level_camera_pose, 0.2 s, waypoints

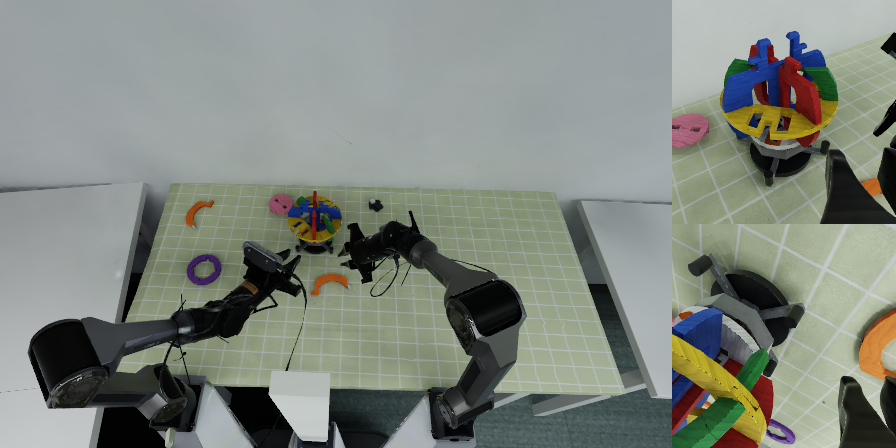R 41 851 459, -49 84 23, 25 38 -89, 15. L -87 769 418, 51 34 79, 84 1 -55, 22. Camera 944, 2 83 55, 100 -2 0
R510713365451584523525538411015 L478692354551534579584501445022

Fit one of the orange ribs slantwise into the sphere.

R511720362450586513497514401015 L478692354551534579584501445023
